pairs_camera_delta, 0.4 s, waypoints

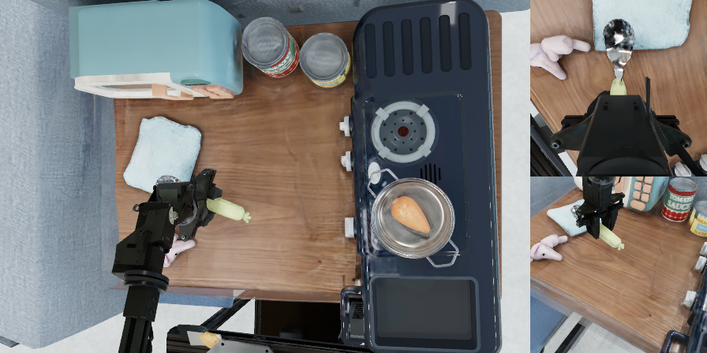R -79 38 740, 25 -4 97, 32 -94 -12, 21. Camera 750, -26 1 -97

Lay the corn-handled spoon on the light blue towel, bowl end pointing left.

position x=-37 y=-35 z=+18 rotation rx=-3.7 ry=+0.6 rz=-10.8 grip=-21
